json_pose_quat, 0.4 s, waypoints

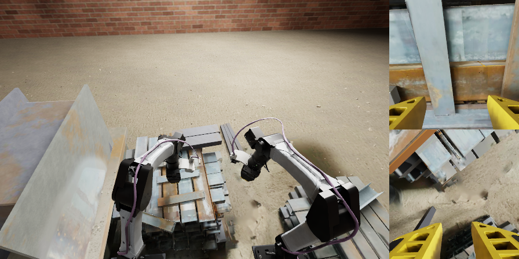R 282 -185 164, 10 18 -98, 85 -53 -1, 29. L 352 136 75, -1 1 -100, -100 -7 1, 58. Camera -110 63 858, 70 -4 -71, -7 -100 -1
{"right": {"position": [0.282, -0.185, 0.164], "rotation": [0.053, -0.871, -0.480, -0.088], "gripper": 0.029}, "left": {"position": [0.352, 0.136, 0.075], "rotation": [0.000, 0.731, -0.682, -0.004], "gripper": 0.058}}

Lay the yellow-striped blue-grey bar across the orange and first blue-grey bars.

{"right": {"rotation": [0.054, -0.871, -0.480, -0.088], "gripper": 0.028}, "left": {"position": [0.289, 0.176, 0.082], "rotation": [0.001, 0.676, -0.737, -0.003], "gripper": 0.059}}
